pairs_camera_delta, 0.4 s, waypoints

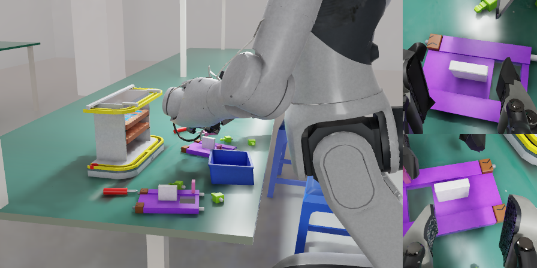R 44 -45 1412, -66 59 -47, -72 -30 63, 56. L 18 -19 1353, 23 21 95, 94 21 -27, 57. Camera 452, 0 -96 -29

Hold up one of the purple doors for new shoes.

R: position x=+0 y=+0 z=+0 rotation rx=+0.0 ry=+0.0 rz=-0.1 grip=+2 | L: position x=+4 y=+33 z=+26 rotation rx=+0.2 ry=-0.1 rz=+0.0 grip=+1
